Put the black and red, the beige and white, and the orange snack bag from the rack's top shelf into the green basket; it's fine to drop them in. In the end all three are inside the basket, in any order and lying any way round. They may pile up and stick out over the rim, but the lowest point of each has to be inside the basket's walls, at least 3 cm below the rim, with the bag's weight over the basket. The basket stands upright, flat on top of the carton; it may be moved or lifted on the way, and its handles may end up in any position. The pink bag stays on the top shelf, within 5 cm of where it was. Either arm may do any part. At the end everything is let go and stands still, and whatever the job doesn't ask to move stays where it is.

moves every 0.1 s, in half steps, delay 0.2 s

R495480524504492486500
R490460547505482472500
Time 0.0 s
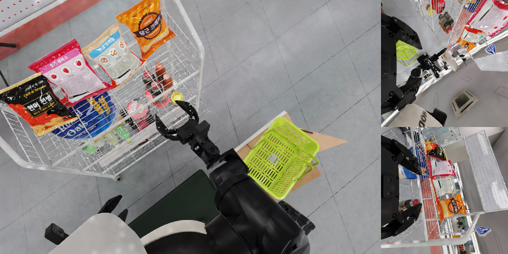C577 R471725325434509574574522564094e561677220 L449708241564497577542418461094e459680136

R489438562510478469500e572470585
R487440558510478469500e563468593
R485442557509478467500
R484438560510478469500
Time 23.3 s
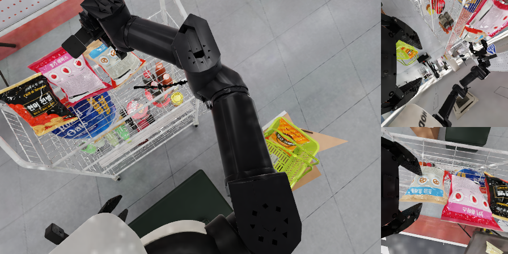C577 R429708369481597518430474567091e508625307 L449708241564497577542418461094e459680136

R545504458
R546502460
R526504473
R524502477496498498500
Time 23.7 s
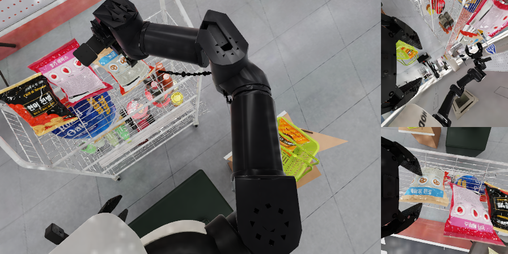C577 R438708362482597517430476567091e520624309 L449708241564497577542418461094e459680136

R527500475
R529500478
R517498486
R512488489492500491491
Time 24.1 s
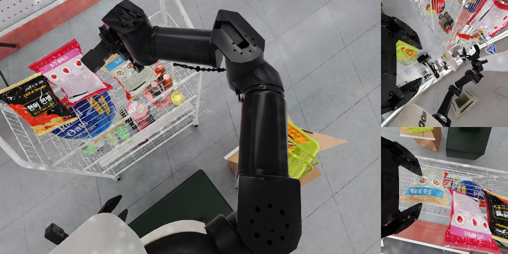C577 R443708357483597515429478567091e526623310 L449708241564497577542418461094e459680136

R513476490486500483491e470494501
R502470499487500485486e458494499
R494476506486502487489
R494486506492502493493
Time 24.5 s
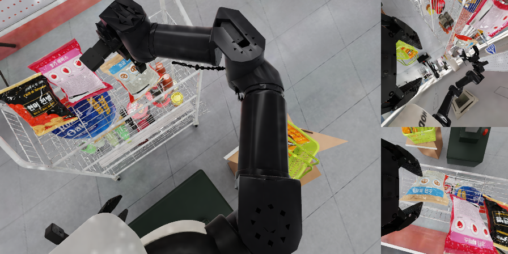C577 R446705355493600507427490568083e524622310 L449708241564497577542418461094e459680136

R497494506
hold
hold
hold
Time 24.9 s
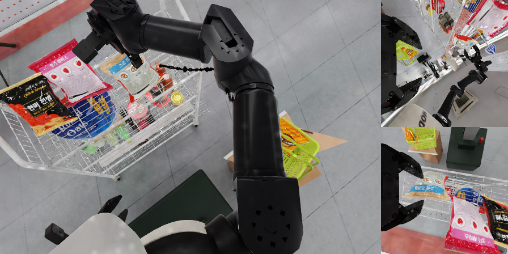C577 R445703356496600503427495569077e518621309 L449708241564497577542418461094e459680136

R494492506494500494482
R488486511491500489482
R481480518491500489469
R482482517490500490477
R485486518494502494468
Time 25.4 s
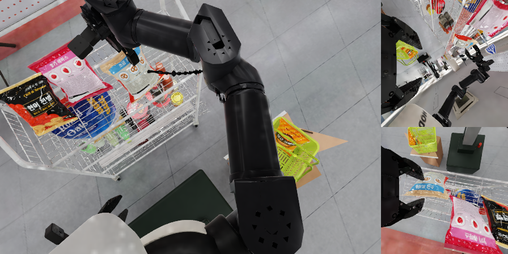C577 R443702357502600497427504568057e510621308 L449708241564497577542418461094e459680136

R487490517499502498476
R491494512500502500468
R492496507500500500473
R497492502500500500467
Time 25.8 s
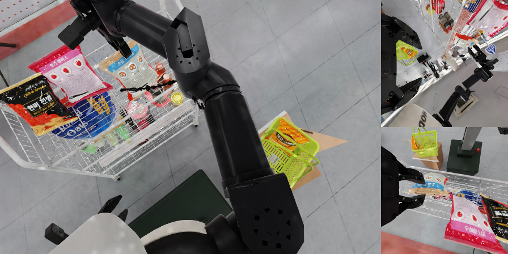C577 R441699360505600494428508568034e499620305 L449708241564497577542418461094e459680136

R499488498500500500467
R504480495500500500468
R508474491500500500478
R521448481501500502487
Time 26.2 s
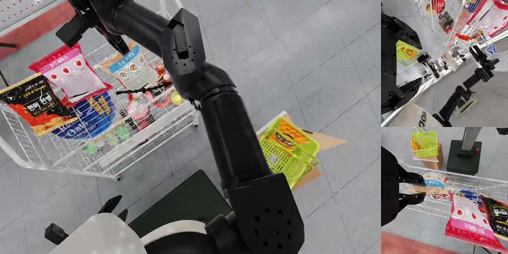C577 R441697359506600494428508569013e502618306 L449708241564497577542418461094e459680136

R531428470501498502488
R530428471501498502488e568450518
R520440475e547454510
R513466490
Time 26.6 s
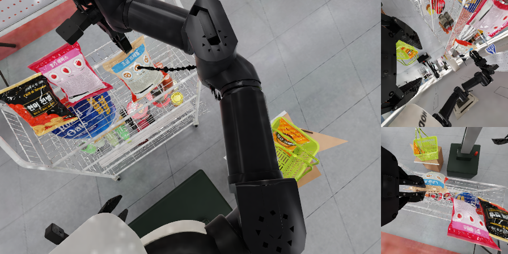C577 R446686354505600494428508569012e511614309 L449708241564497577542418461094e459680136

R503488498
hold
hold
hold
